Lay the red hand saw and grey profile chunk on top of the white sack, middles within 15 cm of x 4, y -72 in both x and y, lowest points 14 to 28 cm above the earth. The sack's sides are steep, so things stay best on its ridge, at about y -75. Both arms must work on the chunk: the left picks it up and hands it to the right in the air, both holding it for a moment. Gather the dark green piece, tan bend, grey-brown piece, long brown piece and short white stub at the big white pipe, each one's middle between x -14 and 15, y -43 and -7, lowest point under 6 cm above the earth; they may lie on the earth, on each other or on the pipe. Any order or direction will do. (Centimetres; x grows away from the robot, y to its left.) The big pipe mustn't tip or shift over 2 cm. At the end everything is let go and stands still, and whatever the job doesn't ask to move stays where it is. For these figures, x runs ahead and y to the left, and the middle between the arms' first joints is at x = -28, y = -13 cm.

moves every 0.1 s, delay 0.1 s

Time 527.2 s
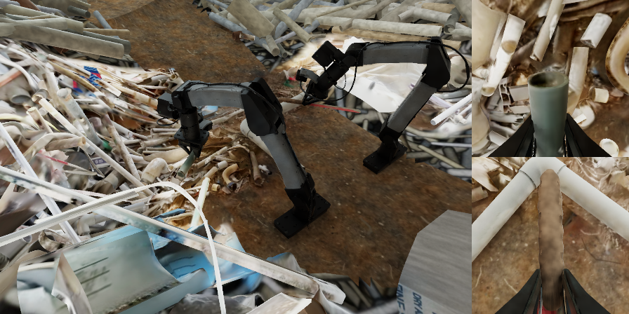C543 R568665507449585512523500597021 L465681451501600504592500462027

hold
hold
R508496509500505501490 L511499507500496500490
R516491518501510502490 L522498514500492500490
R531483533502519503490 L540495527500486500490
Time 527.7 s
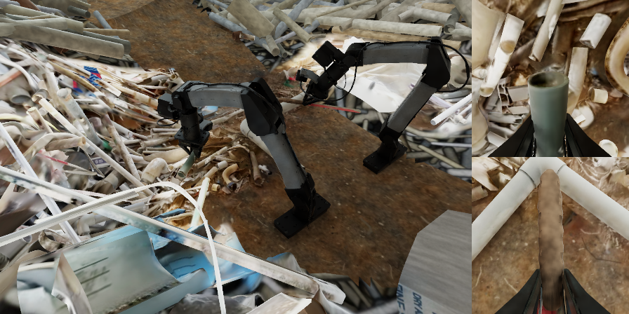C543 R568665508449585512524500597021 L466683451503600503593498463027

R543477545504527504490 L551486538500480503490
R552474552504533505490 L558477545501474506490
R555474555504535505490 L561475546502470507490
R556474557503536505490 L561480544501466507490
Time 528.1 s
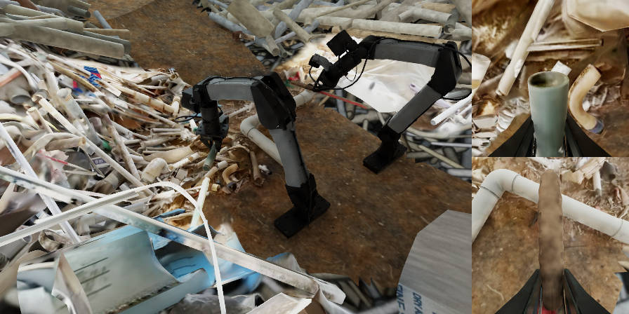C543 R581656522450581530549498587021 L485684463506600500597494475027

R556473558503537505490 L561484543500464506490
R556474558504537505490 L561488543500464506490
R557475558504537505490 L561490543500464505490
R558479559505537504490 L561491542501465505490
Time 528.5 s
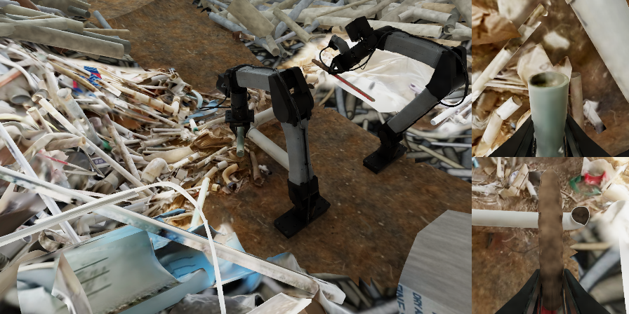C543 R599647540462577552579498561021 L509682478504600499600496500027

R559483562505538503490 L560491543501466505490
R559489564506538502490 L559493545501466505490
R560490566508539501490 L559497548501466505490
R561490568510539500490 L553512540500468504490
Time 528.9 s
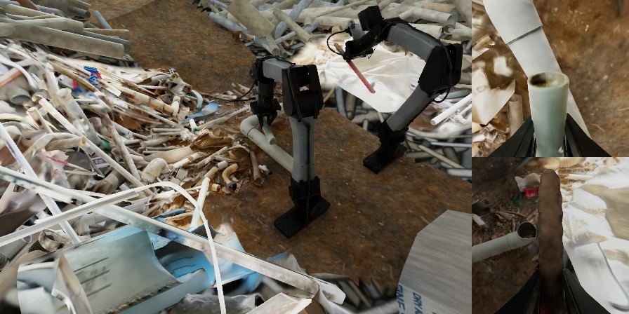C543 R620642561487573567598498522021 L535681495503600500596497528027

R562489569511540499490 L545523533499470503490
R564490570512540498490 L526536522500477503490
R566491569512541498490 L511543519502484504490
R568491568512542498490 L500540514504489504490
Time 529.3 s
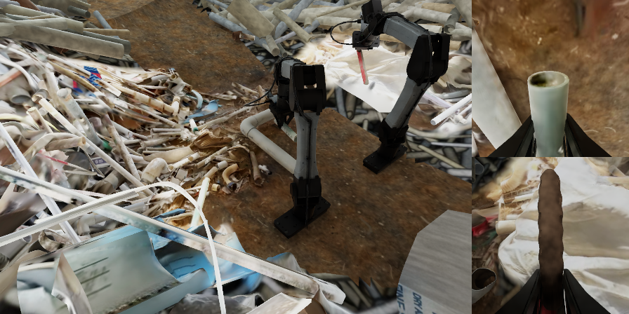C543 R636641578512569571599495488021 L549690501503600496589499545027

R570491566512542498490 L496537510504493504490
R568492562512541498490 L494528511505496504490
R566494556511540497490 L494521511505497504490
R556503542507533498490 L494511510504498504490
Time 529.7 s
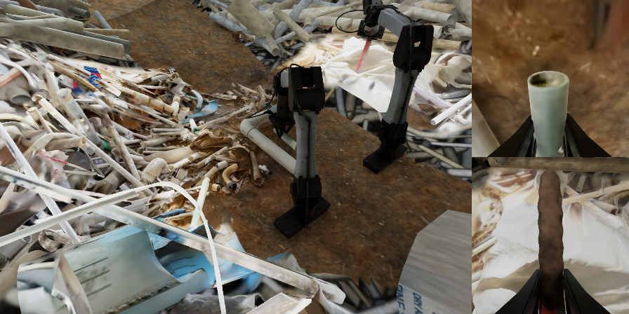C543 R657637603543560567585498447021 L549703502503600496586499551027

R547512529502527500490 L494505508503499504490
R535523514496518502490 L494502506503499503490
R526527507493512504490 L495501504502499503490
R517530500493507503490 L495501503501499503519
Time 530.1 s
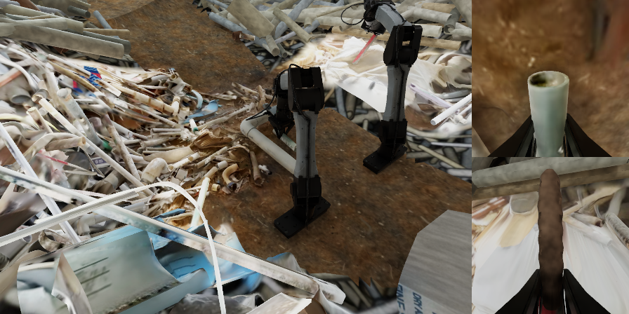C543 R666638612554559560574501432021 L549704503503600498586498551027

R511530499494505502490 L495500502501499503519
R507526499496503501490 L495500502501499503517
R505523500496502501490 L496500501501499503500
R505518501497502500490 L498500501
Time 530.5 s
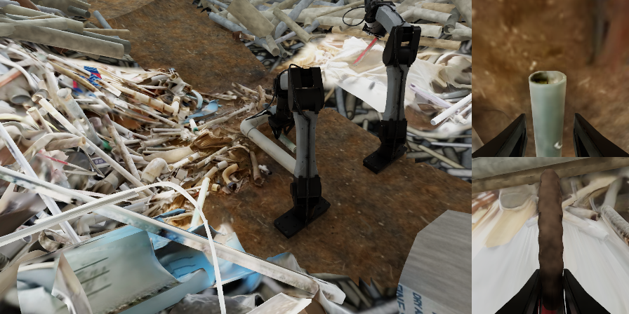C543 R669643611555562556571500430021 L549704504501600499586499552044

R505512502
R505512502
R505512502
R505512502499502500525
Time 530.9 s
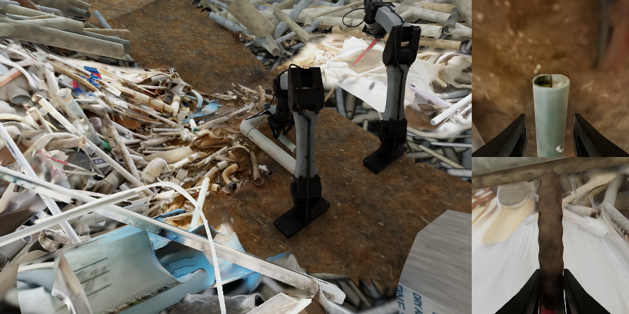C543 R669644611555563555571499430021 L548704504500600500585501552044

R505511502499502500525
R504509502499501500522
R502506502
R501504500
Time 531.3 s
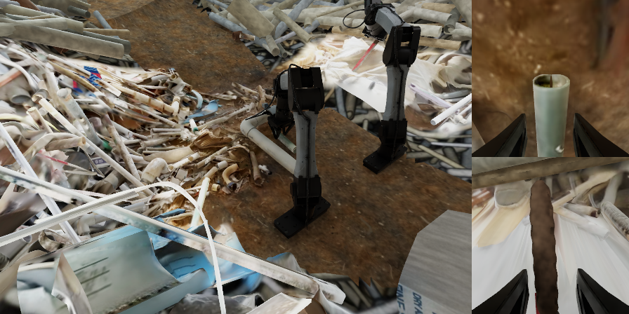C543 R670646612556563554570500429045 L548704504500600500585501552044

R500502500
hold
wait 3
R495488495 L500486500
R490476490 L501472500
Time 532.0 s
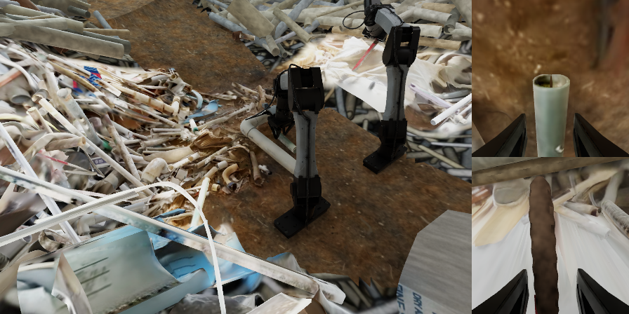C543 R670647612556564554570499429045 L548704504500600499585501552044

R484466479500499500531 L495451497
R481460471500497500531 L490432496
R474470449498489500516 L475432487502489500522
R472470430498481501500 L463441477501477500522
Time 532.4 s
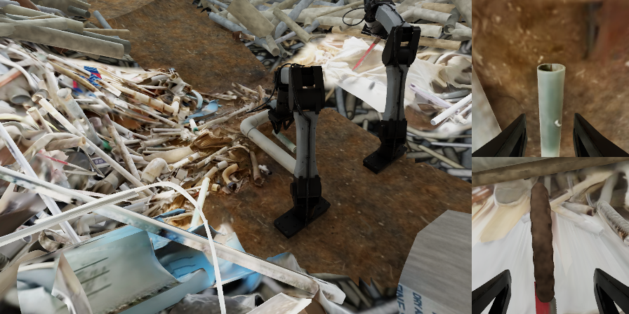C543 R667642608555565553571497429075 L547694504500600499585501553049

R471471415499475503500 L442462462499464499512
R468465419504470504500 L432478455498456499500
R465472423504468505500 L427488450498453499500
R462482424501466505500 L428491451499453499500
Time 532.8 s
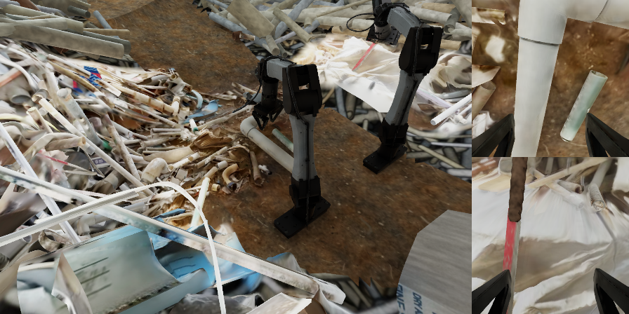C543 R662638579543569558583495444075 L529684495500600500562500578066

R462488430499466504500 L429492454501453500500
R463492431498467504500 L430492455501453500500
R467497442497471503500 L429494456502453501500
R472500452496476502500 L429495458502453501500
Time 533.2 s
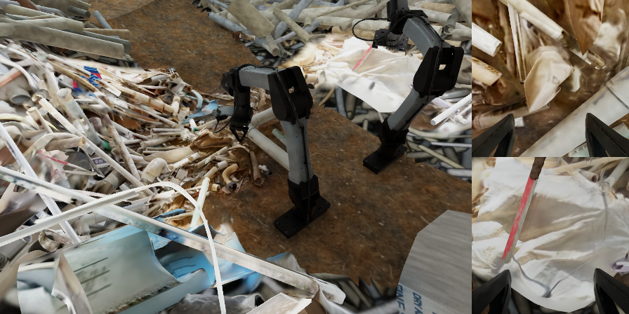C543 R654633557524569568595499468075 L505684479501600498516502599066

R479502471496483502500 L428497459502453501500
R484503484496488501500 L426500462501453501500
R487503491497491501500 L426506461500453500500
R490501493499493501500 L429510458500453498500
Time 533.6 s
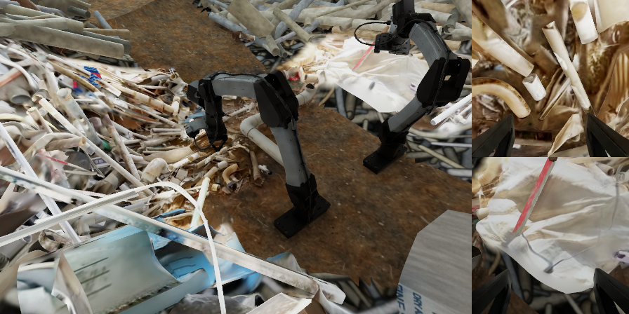C543 R650633549514572568598499480075 L480683466499600501467499594066

R491500494499494501500 L435509459500456498500
R491499495500495501500 L440507461500458498500
R493498495500496501500 L455505470499466498500
R495498496501497501500 L467504476499473497500
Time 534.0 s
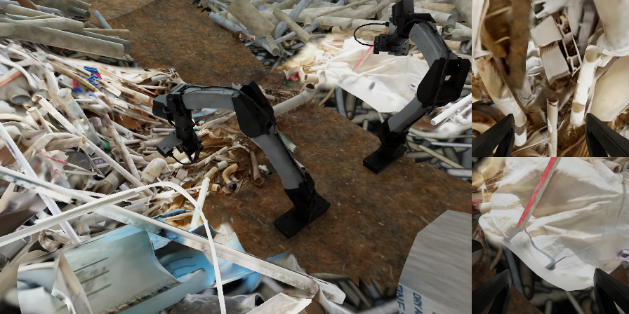C543 R648634548511573568599499485075 L454687453497600501426497567066

R498498497 L486503485499483496500
L497501490499490496500
L504501494499495496500
L503500496499497497500
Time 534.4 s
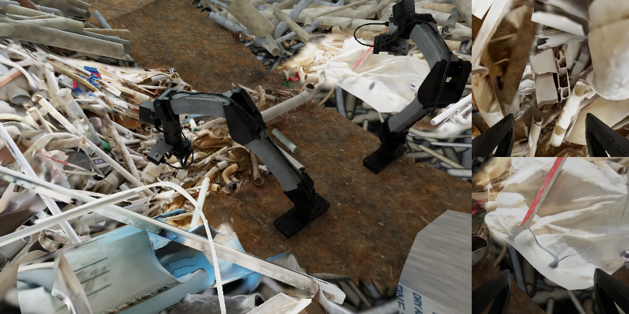C543 R648633547509572569599500486075 L449687450498600501418498557066

L502500497499498497500
L501500497
L501501497
L502503497
